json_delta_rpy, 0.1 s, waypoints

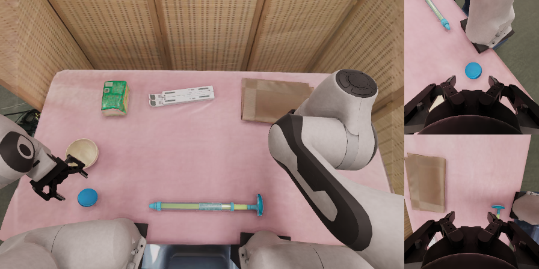R 327 -260 224, 0 0 -100, -100 -8 0, 85. L 155 411 100, -30 -31 -90, -84 53 10, 85. Camera 81 -10 878, 36 1 -93, 8 -100 2

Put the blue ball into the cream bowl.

{"right": {"position": {"x": 0.4, "y": 0.2, "z": 0.5}, "rotation": {"roll": -0.1, "pitch": 0.1, "yaw": 0.0}}, "left": {"position": {"x": -20.2, "y": -13.1, "z": -49.0}, "rotation": {"roll": 0.0, "pitch": 0.0, "yaw": 0.3}, "grip": 1.00}}
